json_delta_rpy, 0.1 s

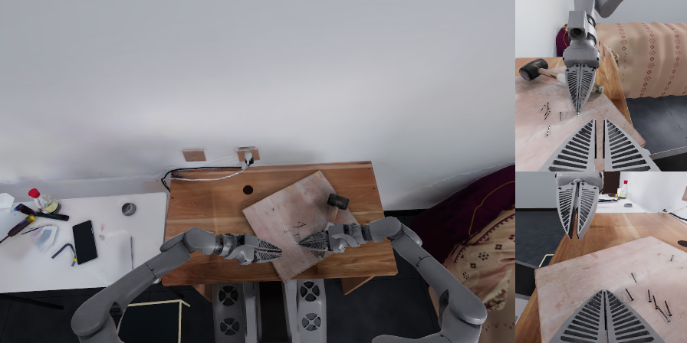R 430 -133 30, 4 86 -51, 100 -5 0, 0. L 384 -32 91, -4 -84 -54, -100 5 0, 10. Camera 80 50 1302, 47 -2 -88, -6 -100 -1

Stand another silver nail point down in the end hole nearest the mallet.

{"right": {"position": {"x": 0.6, "y": -1.0, "z": 6.1}, "rotation": {"roll": -0.1, "pitch": 0.2, "yaw": 0.0}}, "left": {"grip": 0.10}}
